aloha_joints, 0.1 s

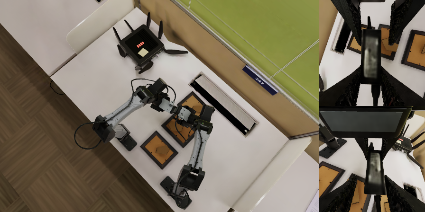R joints 27 107 90 -51 -54 -77, 306 79 188, -17 83 -54, 93 31 18, 61. L joints -3 77 70 -60 25 68, 295 145 184, 32 -44 -84, -94 -28 -20, 39. Camera 38 -50 1384, 18 18 -97, 71 -70 0
[-0.046, 1.352, 1.225, -1.053, 0.440, 1.190, 0.42, 0.463, 1.866, 1.569, -0.896, -0.951, -1.339, 0.65]

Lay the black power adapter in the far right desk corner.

[-0.046, 1.352, 1.225, -1.053, 0.440, 1.190, 0.00, 0.460, 1.862, 1.557, -0.845, -0.927, -1.312, 0.64]
